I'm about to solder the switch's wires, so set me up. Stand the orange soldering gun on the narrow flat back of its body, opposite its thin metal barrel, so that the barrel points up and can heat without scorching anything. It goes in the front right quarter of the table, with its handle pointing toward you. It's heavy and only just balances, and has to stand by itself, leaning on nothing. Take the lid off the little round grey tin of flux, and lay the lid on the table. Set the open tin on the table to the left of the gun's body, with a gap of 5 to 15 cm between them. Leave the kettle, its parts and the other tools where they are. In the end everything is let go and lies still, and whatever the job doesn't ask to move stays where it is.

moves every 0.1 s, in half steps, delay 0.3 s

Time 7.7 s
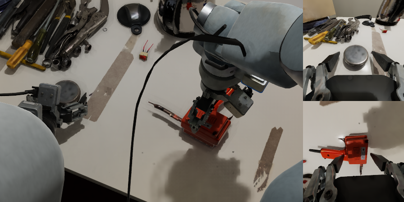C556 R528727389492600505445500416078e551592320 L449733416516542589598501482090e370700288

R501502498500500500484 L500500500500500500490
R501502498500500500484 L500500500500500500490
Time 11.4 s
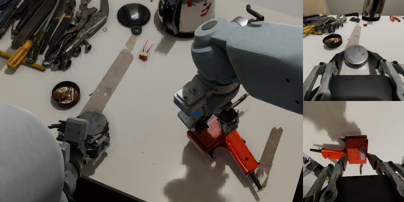C556 R533723382509599513440494580058e566595311 L466735395520542589597501477069e373702282

R503490514501540504490
R503490514500540502490
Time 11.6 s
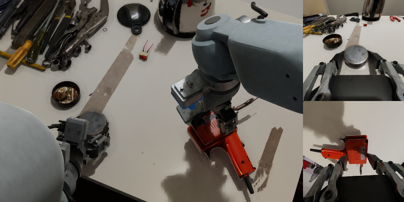C556 R533723382509599511452494588058e566596312 L466735395520542589597501477069e373702282

R503492512499538502490
R501492510499538502490e505520503
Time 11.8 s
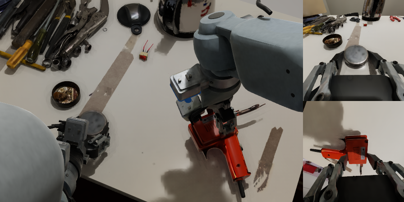C556 R534724382509599509465495594058e566597312 L466735395520542589597501477069e373702282

R501492512500538502490e505518503
R501492512501538504490
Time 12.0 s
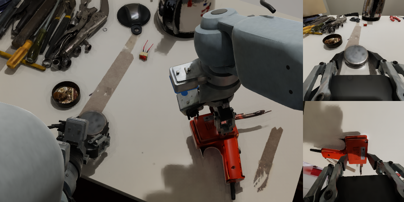C556 R534724382510599506479496598058e566599313 L466735395520542589597501477069e373702282

R503492512499538502490
R503490512499540502490
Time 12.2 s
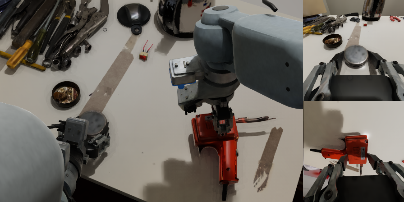C556 R535724381510599503493497600058e566601314 L466735395520542589597501477069e373702282

R501490512500540502490
R499492511500536502490e485490508
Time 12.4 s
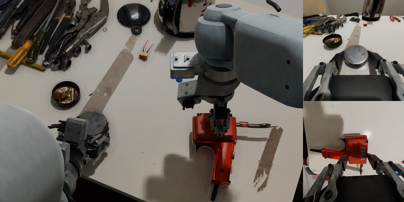C556 R535724381510600501507498600058e567602314 L466735395520542589597501477069e373702282

R501492512500532502490e459458517
R507496513501518498490
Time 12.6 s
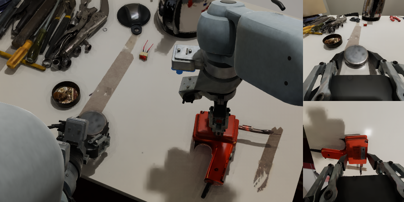C556 R535724381509600498521500598058e566604314 L466735395520542589597501477069e373702282

R517496518503506495490
R510502514e479484507
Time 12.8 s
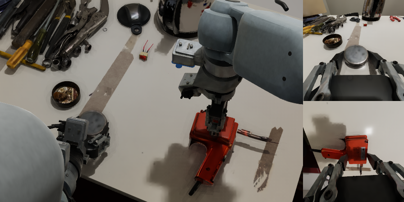C556 R534725381507600496534502594058e565603315 L466735395520542589597501477069e373702282

R500506508502504500490e474482511
R502504510
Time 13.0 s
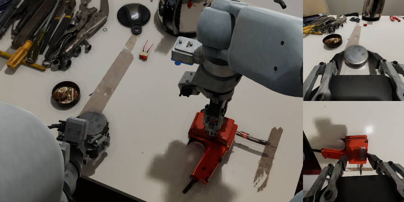C556 R534725381508600495538502592058e561600317 L466735395520542589597501477069e373702282

R507502511
R504500509
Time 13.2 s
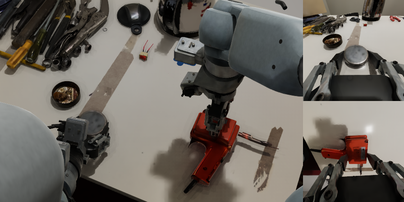C556 R535727381508600495539502592058e560599318 L466735395520542589597501477069e373702282

R504500507e488490503
R504500507e488490503
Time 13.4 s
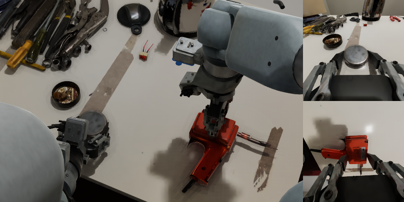C556 R534727382508600495540502592058e558598318 L466735395520542589597501477069e373702282

R506500507
R504500507
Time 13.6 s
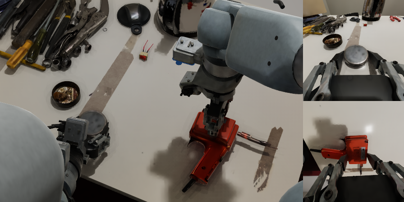C556 R534727382508600495540501591058e558598319 L466735395520542589597501477069e373702282

R504500507
R504500507
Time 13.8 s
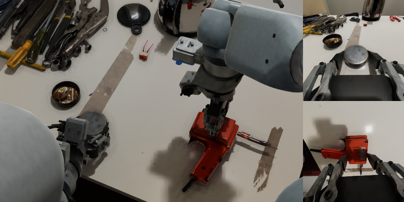C556 R534727382508600495540501591058e557597319 L466735395520542589597501477069e373702282

R504500507
R504500507
R504500507
R504500507
R504500507
R504500507
R504500507502500500523 L500500500500500500525
R504500507502500500523 L500500500500500500525
R503500505502500500519 L500500500500500500520
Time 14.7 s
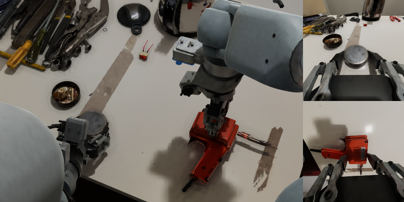C556 R534727382508600495540501591058e557597319 L466735395520542589597501477069e373702282

R500500500500500500506 L500500500500500500506
hold
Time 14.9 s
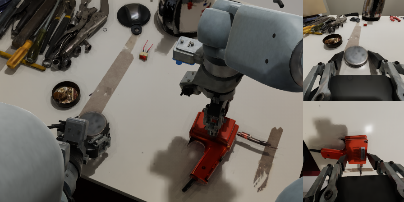C556 R535727382508600496540501591066e557597319 L466735395520542589597501477080e373702282

hold
hold
